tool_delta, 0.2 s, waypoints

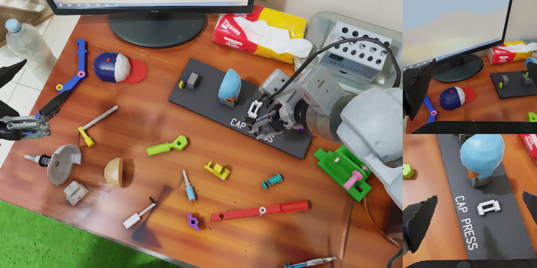R 110 705 295, -42 79 44, 64 -9 76, 84. L -252 558 280, 54 25 80, 83 -2 -56, 92. Camera 842, 0 95 31, 100 0 0

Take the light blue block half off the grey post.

R511511509505495496499
